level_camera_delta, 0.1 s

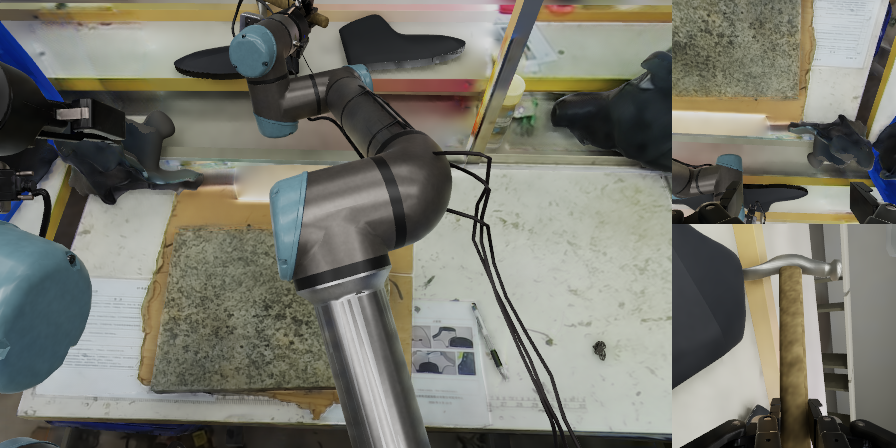R -52 692 939, 28 41 87, 15 -91 38, 25. L -278 416 363, 2 86 51, -100 2 -1, 87. Camera 859, 0 85 52, 100 0 0

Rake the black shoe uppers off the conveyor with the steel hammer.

R501497475500500500475
